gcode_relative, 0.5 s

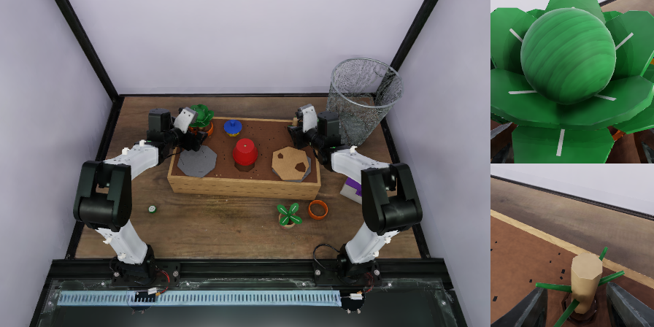R 460 -173 148, 79 40 -47, 44 -90 -1, 41. L 462 178 134, 70 -49 -53, -57 -82 0, 84. Camera -177 4 938, 53 0 -85, -1 -100 0

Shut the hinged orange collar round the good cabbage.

T1 G91 G1 X-0.3 Y0.0 Z-1.2 A0.2 B0.2 C0.0 S40.3
T2 G91 G1 X0.7 Y-0.4 Z0.5 A0.0 B0.0 C0.0 S66.3
